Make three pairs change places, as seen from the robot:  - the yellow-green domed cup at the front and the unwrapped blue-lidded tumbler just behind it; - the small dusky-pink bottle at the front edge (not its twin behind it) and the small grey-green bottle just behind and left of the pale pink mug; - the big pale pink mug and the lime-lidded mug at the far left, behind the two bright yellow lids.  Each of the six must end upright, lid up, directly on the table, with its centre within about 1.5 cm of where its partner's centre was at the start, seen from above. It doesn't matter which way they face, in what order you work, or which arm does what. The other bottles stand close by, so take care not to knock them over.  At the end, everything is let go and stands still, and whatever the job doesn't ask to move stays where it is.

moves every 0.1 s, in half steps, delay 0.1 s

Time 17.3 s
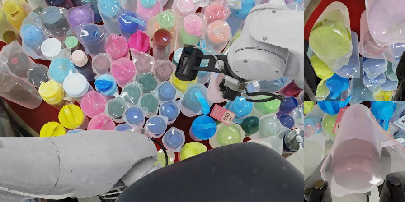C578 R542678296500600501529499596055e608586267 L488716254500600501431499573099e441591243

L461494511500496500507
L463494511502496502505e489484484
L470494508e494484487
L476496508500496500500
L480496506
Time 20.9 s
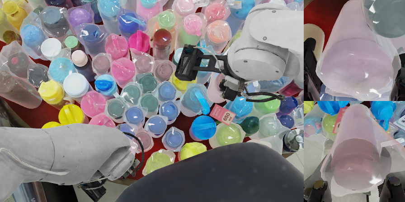C578 R542678296500600501529499596055e608586267 L475734259500600502428499570085e439601248

L500486498
L500472498
L502452500
L502440500
L502460502
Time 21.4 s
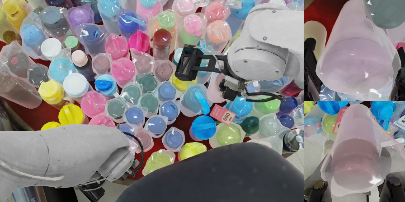C578 R542678296500600501529499596055e608586267 L475727258499600501428499570085e439597246

L502486502
L503498496
L503498496
hold
hold
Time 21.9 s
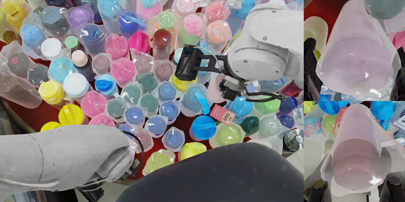C578 R542678296500600501529499596055e608586267 L475724258500600502428499570085e438592242

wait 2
L505468495
L508436491
L514408492
L514394489
L512388492502498498490e498422414
L507388495502496498490e499430408
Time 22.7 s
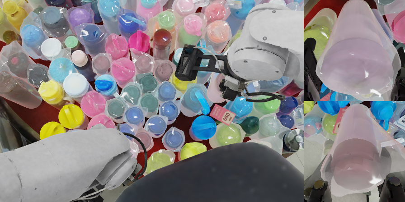C578 R542678296500600501529499596055e608586267 L477704254500600500428500569085e435580231

L479414512504482501490
L459438523504468501490
L446464526502462500490
L443476532502462500490
L441488529502462500490
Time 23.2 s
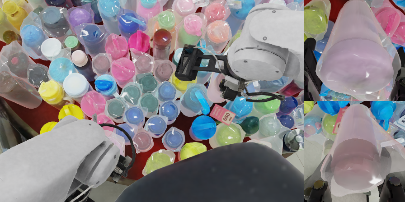C578 R542678296500600501529499596055e608586267 L470687257500600501414499551085e430571215

L441492531502462500490
L441496531500462500490
L439498531500460500490e493502493
L439500531500460500490e495502495
L437500533502462502490
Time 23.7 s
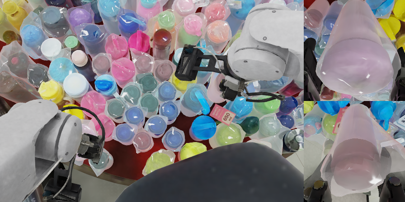C578 R542678296500600501529499596055e608586267 L455686264500600500402500519085e426572211

L437500533502462500490
L437502529500462500490
L439502529500462500490
L439504531500462500490
L439504531500462500490
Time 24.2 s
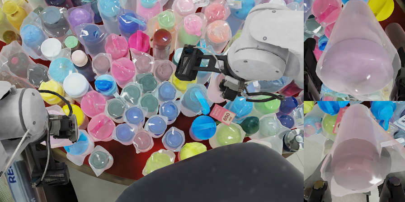C578 R542678296500600501529499596055e608586267 L440686271499600501401499486085e423574212

L437504531500462502490e497508514
L439502531500462502490e501508516
L437502531500462502490
L437506531500462500490
L437508531500462500490
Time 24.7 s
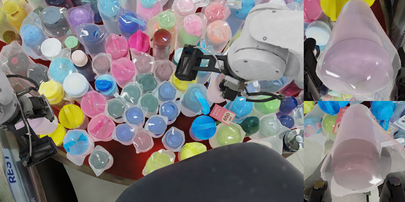C578 R542678296500600501529499596055e608586267 L425686278499600500412499453085e421577215

L437514529500462502490
L440518527500462502490
L441532523500464500490
L439542521500464500490
L461530511500478502490e498520522
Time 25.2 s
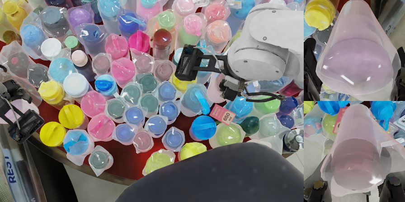C578 R542678296500600501529499596055e608586267 L412690285499600500430500429085e417583220

L477540502500486502490e500518520
L480558498500486502490
L477572493498484502490
L488574488498490500490
L499574485
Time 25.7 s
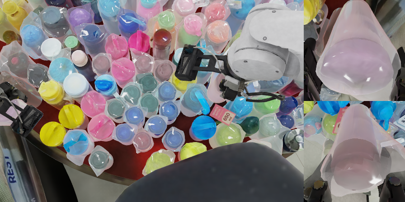C578 R542678296500600501529499596055e608586267 L405704285499600500443499418085e415591225

L504574480
L505546487
L505548487
L504556491
L503558482e502528521
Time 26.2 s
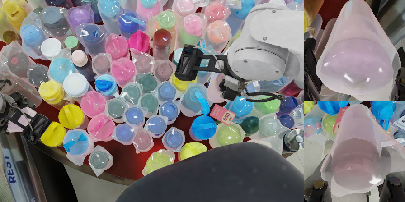C578 R542678296500600501529499596055e608586267 L406718282499600500444499417085e412598229

L502536490e505516515
L498530491
L497530493
L499528494
L501522496
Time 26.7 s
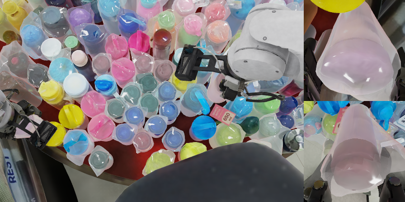C578 R542678296500600501529499596055e608586267 L406728280499600499444499417085e412603231

L500516498
L498514498
L498512500
L498512500
L498512500
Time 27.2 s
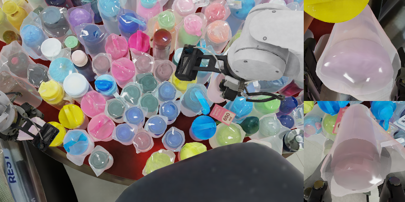C578 R542678296500600501529499596055e608586267 L407731279499600499444499417085e411606232

L498512500
L500510500
L498506500
L498504500
L496502499
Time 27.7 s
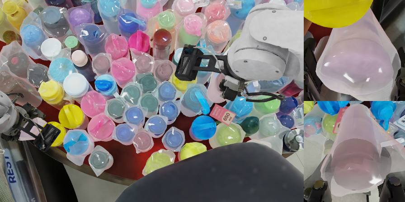C578 R542678296500600501529499596055e608586267 L407733279499600500444499417085e411607233

L496502499
L496502499
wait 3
L498502498500500502514
L498502498500500502509
L500500498500500500507
hold
hold
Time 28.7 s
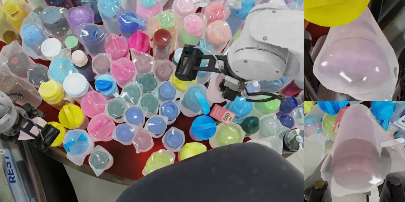C578 R542678296500600501529499596055e608586267 L406734279498600499444499417094e411606233

hold
L502484500
L502468498
L514450492500496500500
L527440487
L546450482500490500500
L556466476502486500500
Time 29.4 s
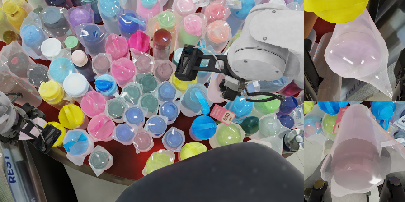C578 R542678296500600501529499596055e608586267 L411724276498600499447498415094e412599229

L564474474500488498500
L566480472500486498493
L568486474500486500493
L569492471500486500495e518478503
L568494472500488500500e523480508
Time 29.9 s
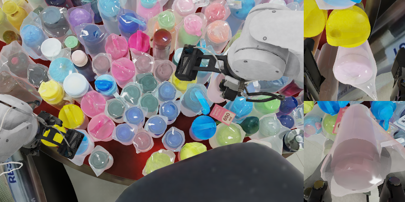C578 R542678296500600501529499596055e608586267 L427719269499600499459499409088e413593225

L567494470500488500500
L567494470500486500500
L569494471500486500494
L569496471500488500494
L560498473500490500495
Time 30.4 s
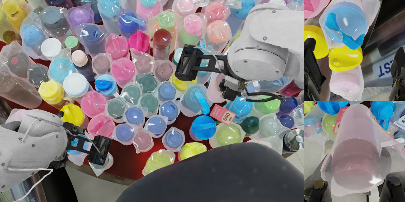C578 R542678296500600501529499596055e608586267 L442718262499600499471499404086e417590227

L540498481498494500500
L533502486498494500500
L531508488500494500500
L530510483500496500500
L525508486500496500500
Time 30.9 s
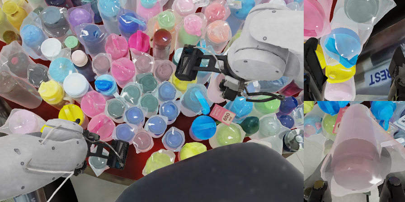C578 R542678296500600501529499596055e608586267 L454718257499600499480499402081e422589231

L520506490
L516504493498498500500
L513504494
L511504496500498500500
L511504494
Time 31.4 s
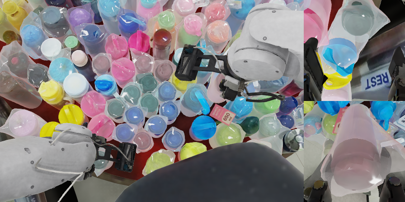C578 R542678296500600501529499596055e608586267 L458720256499600499482499402081e424590233

L512504492500498500500
L511504494
L507502497
hold
hold
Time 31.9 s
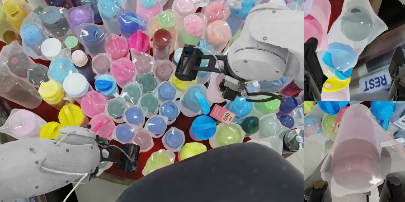C578 R542678296500600501529499596055e608586267 L460720255499600499484499401081e424592235

hold
L500526498
L500552498
L498562498
L500560498
L500550498
L498540498
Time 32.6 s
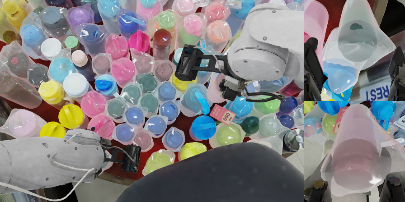C578 R542678296500600501529499596055e608586267 L460732255499600499484499401081e426600241

L498530500
L500526500
L500520502
L498516502
L498508502500498500460
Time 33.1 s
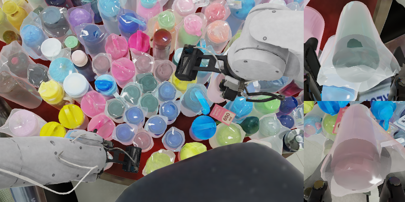C578 R542678296500600501529499596055e608586267 L460739254499600499484499401081e426606244

L500504500500498500460
L500502502500500500460
L500502502500500500460
L500500502500500500460
L500500502500500500460
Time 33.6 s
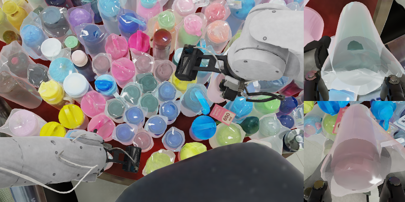C578 R542678296500600501529499596055e608586267 L460740254499600499484498401055e426606245

L500486502
L500472502
L499452504
L499440504
L499460504
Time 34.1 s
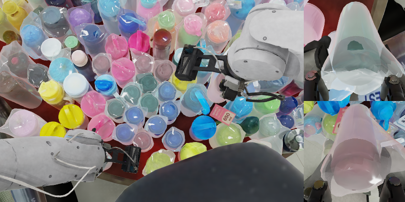C578 R542678296500600501529499596055e608586267 L460735254499600498484498401055e426603243

L499486504
hold
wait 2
L504468499
L509438498502498500490
L509446504
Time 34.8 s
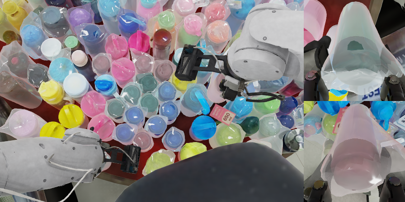C578 R542678296500600501529499596055e608586267 L460726254499600498485498401055e425596238

L505446505502496500490
L503434505500492500490
L504424511502490500490
L502450509502494500490
L495452513502488498490
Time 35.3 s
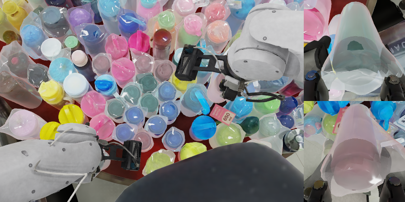C578 R542678296500600501529499596055e608586266 L462711254499600498490498400055e425584228

L489440514500478500490
Re493490497 L488434522502478500490
Re491490494 L484440530504472501490
L477446536504464501490
L468458539502462500490
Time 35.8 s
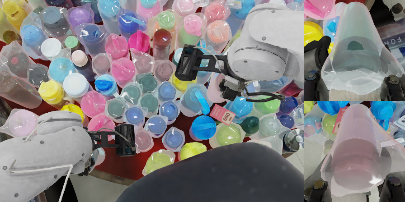C578 R542678296500600501529499596055e607585266 L459697258499600498511498401055e424577219

L466470538502462500490
L464480538502462500490
L464486538502462500490
R474506485 L463490536502462500490
R451514470 L465494534502464502490
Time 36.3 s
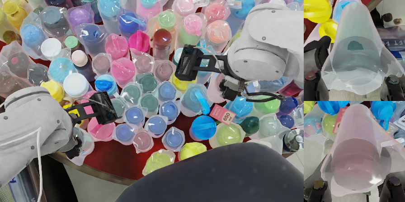C578 R541679296500600501530499595055e606585266 L451691267500600498545498410055e425575216

R461512472 L475498522500476502490
R461516472 L480498519500482500490
R447520467 L480498521500478500490
R441524460 L475498524500474500490
R465516473 L483500515500484500490
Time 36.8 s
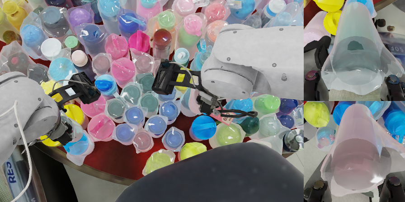C578 R529682289499600501530499595055e596583270 L445690272500600498564499423055e425576217

R464518475e465510522 L483500515500484500490
R449522468e454514526 L480498519500478500490
R439524458 L475496524500474502490
R460516474 L485498515500484502490
R460516476 L485500515500486500490
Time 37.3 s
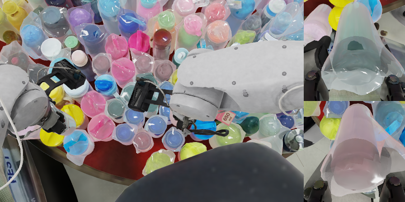C578 R517687281500600501530499595055e584584274 L441689277501600498577499436055e425577219

R449522470 L480500519500478500490
R440526462 L473498523500474500490
R462518474 L483498515500484500490
R460516474e459520514 L483498515500486502490
R447520469e448526516 L482498519500480502490
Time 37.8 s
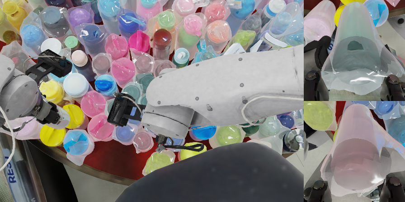C578 R506691275500600501530499595055e572586277 L437689281501600498586498449055e424578221

R438524462 L477498522502476500490
R460518474 L485500513500486500490
R460518474 L486500511500486500490
R446520471 L483498515500482500490
R436524463 L480498519500480500490
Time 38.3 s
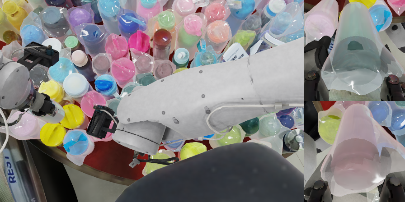C578 R494696268500600501530499595055e560591279 L433688285501600499593499463055e424580222

R458518476 L487500514500486500490
R460522476e459530502 L488500512500488500490
R448526474e449538502 L485500513500486502490
R440532464 L483500515500484502490
R462522474 L490500510500490500490
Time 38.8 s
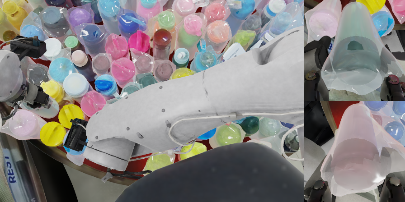C578 R481702262500600501530499595055e547598278 L430688289501600499597499476055e424581224

R465530479 L488500510500490500490
R455542479 L488500510500486500490
R450552474e447564498 L485500513500484500490
R469534482e470552506 L490502508500490500490
R473540481 L490504508500492500490
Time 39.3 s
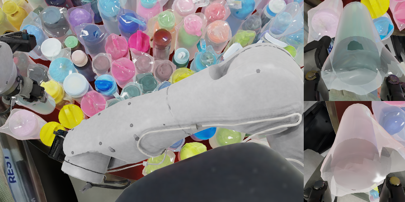C578 R471710257500600502529498596055e535607276 L427688291501600499599498487055e423583226

R468554486 L490504508500492500490
R464566485 L488504510500490502490
R478542488e479558502 L493504507500492502490
R483546493e488564508 L495504505500494500490
R481556490 L493504507500492500490
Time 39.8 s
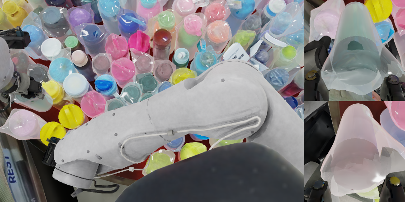C578 R464722255500600502529498596055e528620275 L425688293501600499600499494055e423584227

R485560493 L493502507500492500490
R491540494 L495502505
R494532497e499546504 L495502505500496500490
R494530501e505550507 L495502503
R497530495 L495502503500496500490
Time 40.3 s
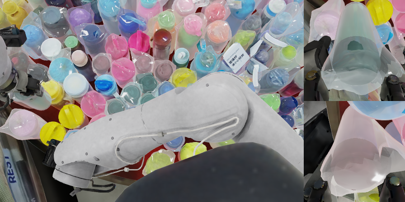C578 R461733254500600502529498596055e526631275 L424689294502600499600498498055e423585228

R498524498 L495502503
R498518502 L497502504
R498514500e504530503 L498500502500498502490
R498512500e507532505
R499514496
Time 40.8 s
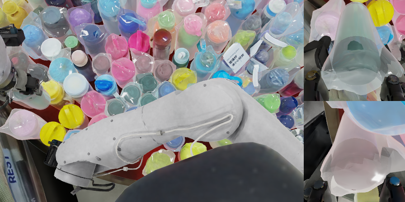C578 R460737255500600502529498596055e526637275 L423689295501600499600499500055e423585228

R498512500 L500500502
R500512502 L498500502500498500490
R500512500
R500506500e506522501
Re506518503
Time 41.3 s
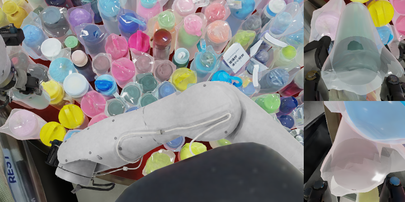C578 R460740254500600501530499595055e526641275 L423689295501600499600499501055e423585228

R501502496
hold
hold
hold
hold
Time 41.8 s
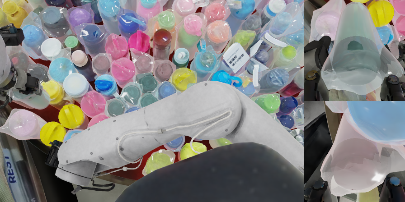C578 R460740254500600501529499596055e527643276 L423689295501600499600499501055e423585228

hold
hold
hold
R500500500500500500514
R500500500500500500509
R500500500500500500507
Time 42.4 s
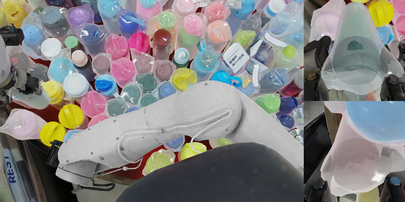C578 R460740254500600501529499596055e527643276 L423689295501600499600499501055e423585228

hold
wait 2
R500484500
R500468498
R511448498500496500500
R521438496500490500500
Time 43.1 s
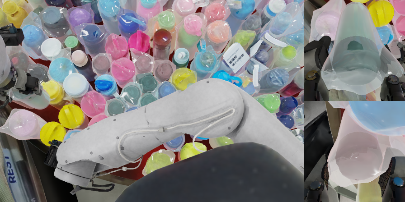C578 R460737254500600501530499596063e528641276 L423689295501600499600499501055e423585228

R540446495500482500509e538472534
R556458493500474500509e548478538
R553470490498478502506
R556478493500476502509
R564484494502472500508
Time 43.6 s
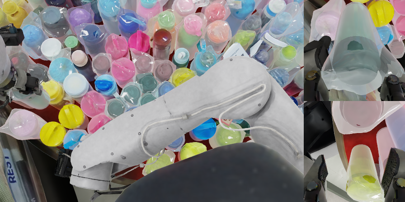C578 R472725252500600500512500599073e537633284 L423689295501600499600499501055e423585228

R552490496502478500505
R553490498500478500509
R566490496500472500508
R553492498500478500505
R551492500500480500509
